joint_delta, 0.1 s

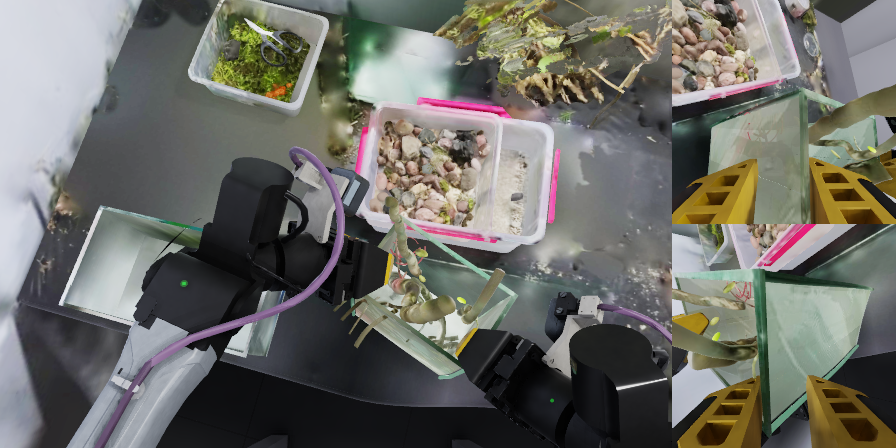R joints 15 43 53 -60 -22 58, 183 -119 231, 48 51 -72, -40 -60 -69, 27. L joints -23 82 68 -38 41 -17, 287 -11 230, 17 -78 -60, -42 -61 67, 30. Camera 148 -6 863, 27 6 -96, 1 -100 -6

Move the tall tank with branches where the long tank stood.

R516538642507440499473 L526451601422573431470
